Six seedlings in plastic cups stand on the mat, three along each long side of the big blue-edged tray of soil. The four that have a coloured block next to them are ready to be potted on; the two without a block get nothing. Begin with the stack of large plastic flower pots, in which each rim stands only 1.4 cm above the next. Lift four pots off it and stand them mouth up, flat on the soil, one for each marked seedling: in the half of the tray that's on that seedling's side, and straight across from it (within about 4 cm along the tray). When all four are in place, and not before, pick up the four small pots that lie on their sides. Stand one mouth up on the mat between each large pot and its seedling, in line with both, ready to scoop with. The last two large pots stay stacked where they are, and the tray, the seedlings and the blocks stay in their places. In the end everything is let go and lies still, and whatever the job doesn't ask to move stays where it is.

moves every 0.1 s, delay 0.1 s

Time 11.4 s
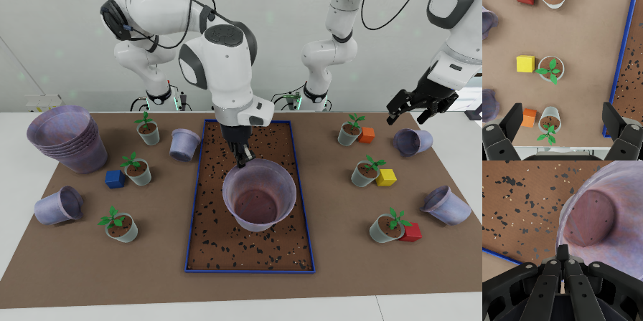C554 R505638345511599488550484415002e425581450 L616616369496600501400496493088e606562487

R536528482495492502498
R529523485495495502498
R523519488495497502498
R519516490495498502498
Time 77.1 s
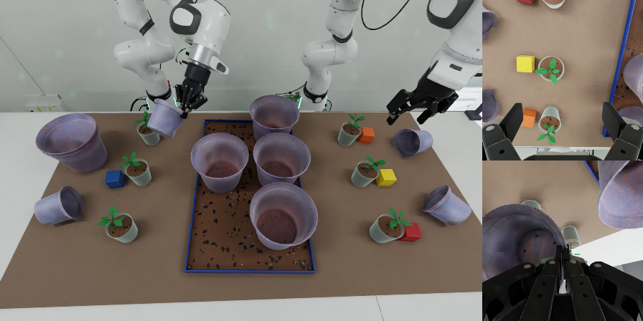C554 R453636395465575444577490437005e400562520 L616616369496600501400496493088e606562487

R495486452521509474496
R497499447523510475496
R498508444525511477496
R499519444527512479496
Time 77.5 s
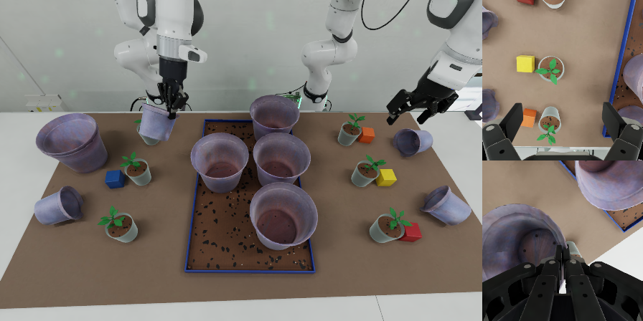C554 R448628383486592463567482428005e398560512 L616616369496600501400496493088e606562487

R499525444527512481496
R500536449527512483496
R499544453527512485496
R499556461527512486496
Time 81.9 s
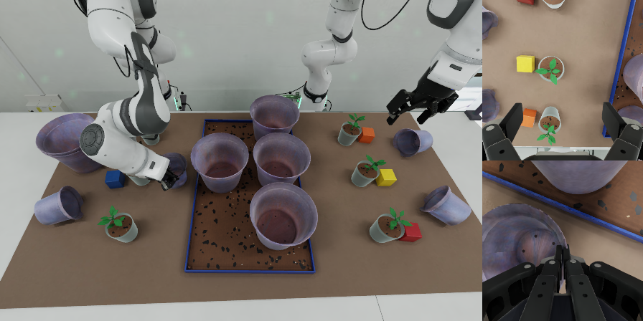C554 R446679361530591527540513409005e410573454 L616616369496600501400496493088e606562487

R499504501501500501540
R496494498501500500540
R494481494500500500526
R489460489498500501514
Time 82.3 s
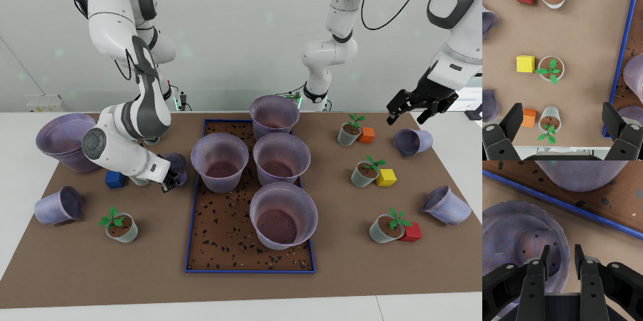C554 R446681362530591528540515409037e411574453 L616616369496600501400496493088e606562487

R486444486497500502500
R476431485493501509500
R466425486489503515500
R452429486484505522500
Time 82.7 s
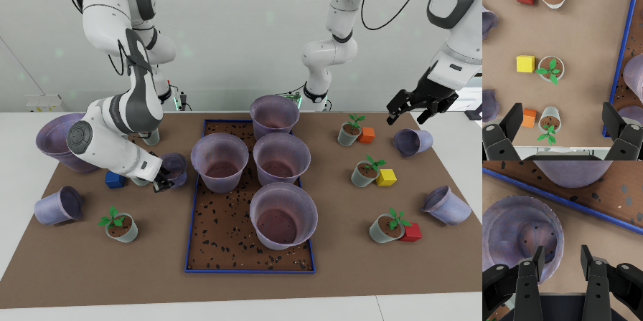C554 R441672357527593525537514408045e409573454 L616616369496600501400496493088e606562487

R442436488481507525500
R436450487478508526500
R434464488477508526500
R437476492477507525500
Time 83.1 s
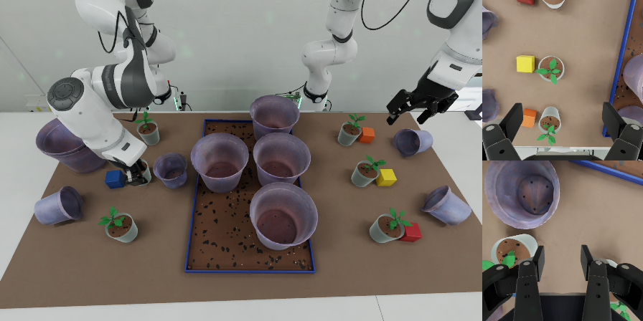C554 R424657349505600507528505404045e407568462 L616616369496600501400496493088e606562487

R440482494478507524500
R445484496478506522500
R448484497478506520500
R451484497479505518500
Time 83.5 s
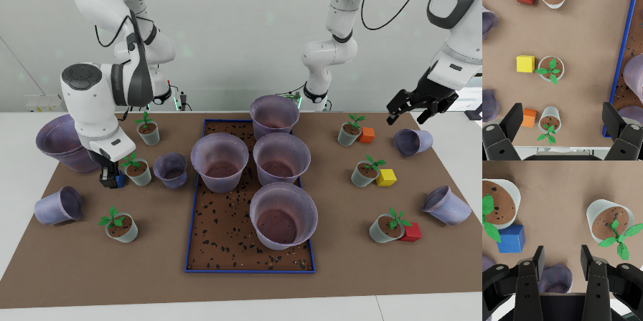C554 R405655344479597487520491402045e405565469 L616616369496600501400496493088e606562487

R453485498480504516500
R454487498481503515500
R455489497482503514500
R456493497483503513500
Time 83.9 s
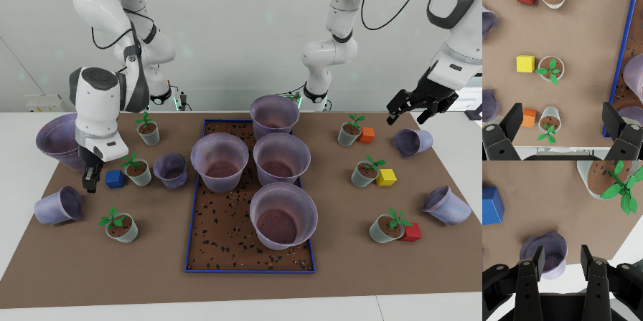C554 R390656340461588472517476404045e403564472 L616616369496600501400496493088e606562487

R457496496483502512500
R463502496485502510500
R468509496487501509500
R478513496491500506500
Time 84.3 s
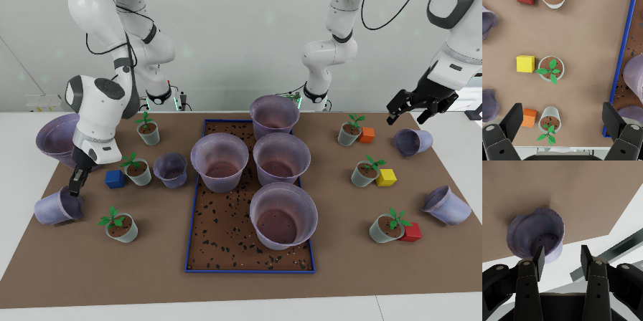C554 R377659338449577461517465408045e402564472 L616616369496600501400496493088e606562487

R487515495494499503500
R493507494496499502500
R496497494497499502500
R497489494497499502500
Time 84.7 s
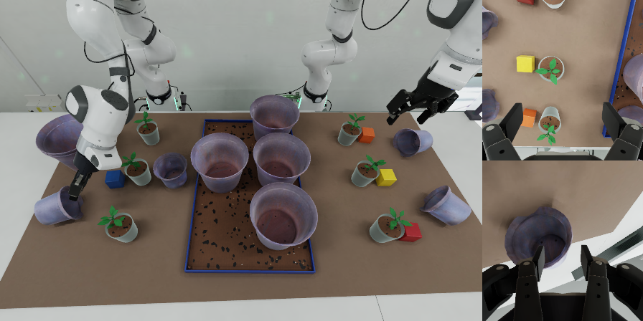C554 R373667339447574459516462409045e402565469 L616616369496600501400496493088e606562487

R498484494496498502500
R498483494496498502500
R498483494496498502500
R497485496497499502500
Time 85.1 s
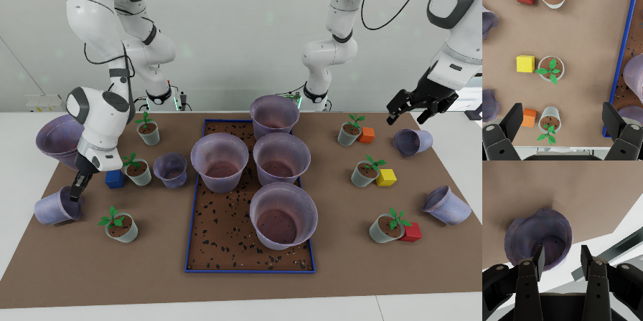C554 R373667338447574458517461409045e402565468 L616616369496600501400496493088e606562487

R498487498
R499491500
R500494502
R500498503
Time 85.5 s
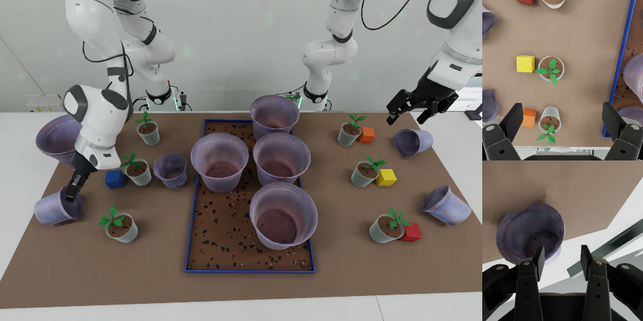C554 R373664336446572456519459411045e402565469 L616616369496600501400496493088e606562487

R500500503
R500502503
R500502504
R500502504
R500502503
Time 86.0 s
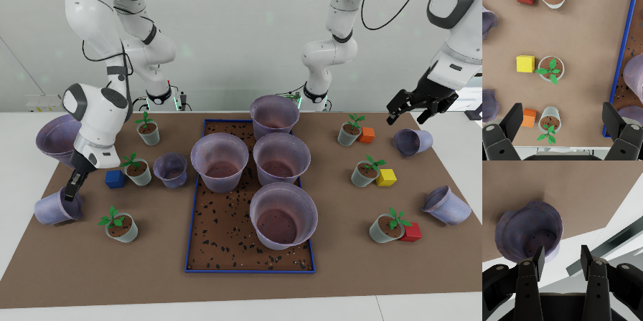C554 R373663336446572456519459411045e401565469 L616616369496600501400496493088e606562487

R500502503
R501501502
hold
hold
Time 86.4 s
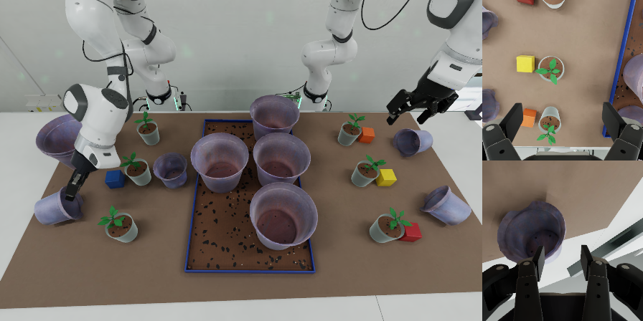C554 R372664337446572456519460410045e401565469 L616616369496600501400496493088e606562487

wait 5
R495511497
R489522494
R482534489
R475545482
